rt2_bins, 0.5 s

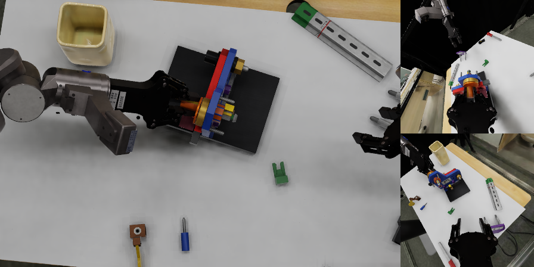R 379 -250 162, 27 52 -81, 74 -65 -17, 55. L 393 34 129, 8 -91 -41, -79 19 -58, 18. Camera 149 -7 1087, 20 2 -98, 10 -99 0

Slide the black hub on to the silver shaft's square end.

0 95 98 112 91 131 192 74 128 128 128 128 128 128 255
